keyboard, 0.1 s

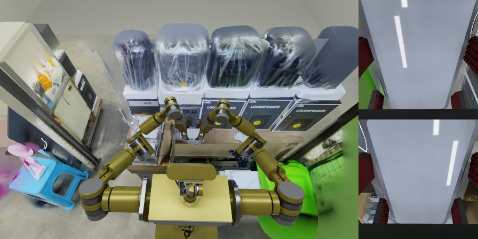R 95 1079 568, -32 95 3, -9 1 -100, 80. L 35 1085 573, 27 96 -2, 7 0 100, 78. Camera 1432, -2 85 53, 100 2 0

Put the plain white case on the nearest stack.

R> d5 r7 z3 L> x14
